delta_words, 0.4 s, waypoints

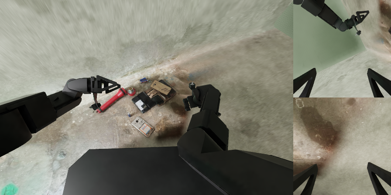R 262 670 315, 2 100 0, 98 -2 20, 88. L -135 467 328, 100 3 4, -4 87 49, 92. Base. Camera 766, 0 87 49, 100 1 0

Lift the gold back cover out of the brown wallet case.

R right 0 tipaway 0 open 1 L right 0 tipaway 0 open 1 B503482522
